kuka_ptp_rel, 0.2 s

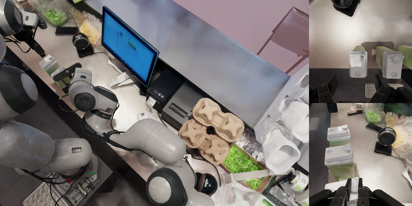R joints 36 74 64 -66 -90 149 33, 263 582 217, 18 73 -67, 98 -22 2, 17. L joints 50 0 13 -121 1 120 63, 238 791 277, 0 0 -100, 0 -100 0, 71. Camera 155 -29 1106, 28 26 -92, 67 -74 0

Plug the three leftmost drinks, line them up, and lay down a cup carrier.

R: PTP_REL {A1 -0.03, A2 0.02, A3 0.05, A4 -0.02, A5 -0.06, A6 -0.02, A7 0.02}
R: GRIP(0.1)
L: GRIP(71.1)
